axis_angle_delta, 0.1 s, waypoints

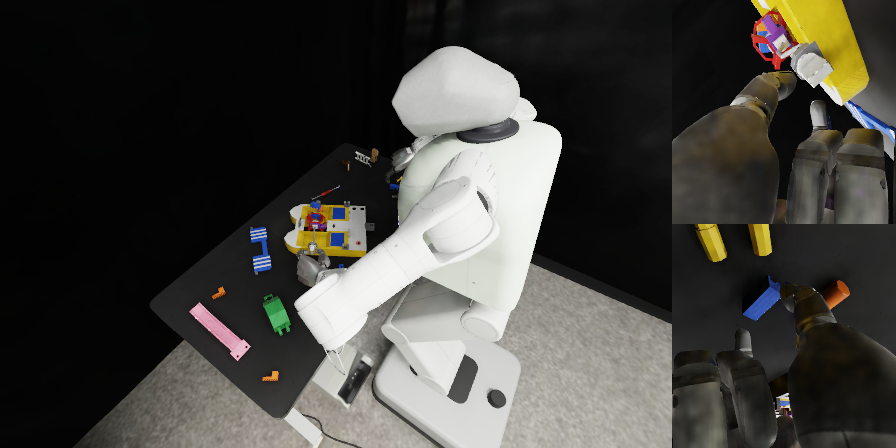R 324 -406 39, 9 4 -99, -92 -38 -10, 47, tips -51 -68 199, -49 -128 200, -24 -79 96, -4 -83 91, 16 -88 80. L 396 156 78, 44 -75 -49, 80 58 -16, 25, tips -44 77 196, -43 110 196, -25 76 100, -5 79 94, 14 83 85. Camera -22 656 935, 36 -57 -74, -84 -54 0

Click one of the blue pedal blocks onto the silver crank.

right position: 0.1 0.1 -0.8; rotation: 0.95 -0.16 0.27 0.1; gripper: 4.6; ring: 0.0 0.0 0.0; little: 0.0 0.0 0.0
left position: 0.0 0.0 0.0; rotation: -0.77 0.63 -0.01 0.4; gripper: 2.8; thumb: 0.0 0.1 0.0; index: 0.0 0.0 0.0
